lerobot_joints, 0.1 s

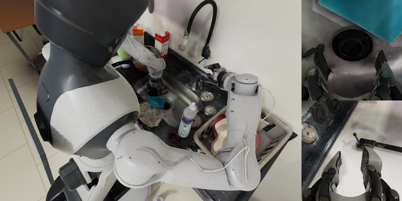R joints -10 -46 24 -79 -123 -28 -42, 567 -79 221, 34 84 -42, 16 39 91, 38. L joints -4 -66 38 -72 38 -42 -32, 444 197 -107, 0 3 -100, -97 26 1, 87. Camera -55 -353 777, 39 45 -81, 77 -64 1
{"right_j1.pos": -10.2, "right_j2.pos": -45.7, "right_j3.pos": 24.2, "right_j4.pos": -79.3, "right_j5.pos": -123.0, "right_j6.pos": -28.2, "right_j7.pos": -41.6, "right_grip.pos": 32, "left_j1.pos": -4.0, "left_j2.pos": -66.3, "left_j3.pos": 37.6, "left_j4.pos": -71.6, "left_j5.pos": 37.9, "left_j6.pos": -42.1, "left_j7.pos": -32.3, "left_grip.pos": 72}

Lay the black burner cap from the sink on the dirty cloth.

{"right_j1.pos": -10.2, "right_j2.pos": -45.7, "right_j3.pos": 24.2, "right_j4.pos": -79.3, "right_j5.pos": -123.0, "right_j6.pos": -28.2, "right_j7.pos": -41.6, "right_grip.pos": 32, "left_j1.pos": -3.9, "left_j2.pos": -68.3, "left_j3.pos": 39.7, "left_j4.pos": -69.8, "left_j5.pos": 36.9, "left_j6.pos": -41.7, "left_j7.pos": -31.5, "left_grip.pos": 72}
